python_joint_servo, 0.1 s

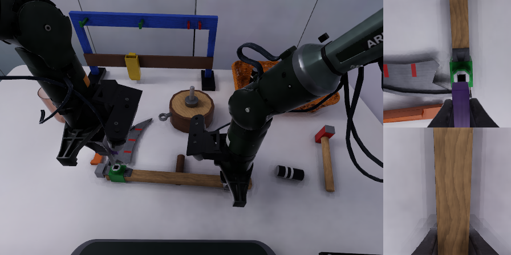R joints 44 108 -44 2 32 -44, 191 -112 21, -2 1 -100, 100 -6 -3, 20. L joints -33 91 -51 -5 52 62, 212 134 113, -3 -10 -99, -100 6 3, 12. Camera -19 -18 439, 65 -3 -76, 0 -100 3
right.servo_j([0.766, 1.888, -0.773, 0.033, 0.558, -0.772])
right.gripper.move(0.020)
left.servo_j([-0.570, 1.586, -0.882, -0.088, 0.901, 1.076])
left.gripper.move(0.012)

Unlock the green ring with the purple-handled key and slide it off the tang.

right.gripper.move(0.000)
left.servo_j([-0.581, 1.604, -0.885, -0.087, 0.900, 1.065])
left.gripper.move(0.000)
